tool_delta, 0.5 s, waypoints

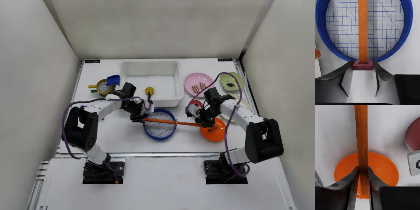R 251 896 421, -33 94 2, 9 1 100, 14. L -73 881 450, 69 72 -6, -9 0 -100, 32. Camera 959, 0 85 52, 100 0 0

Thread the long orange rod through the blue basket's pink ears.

R500501500500498500486 L505499506501499500493
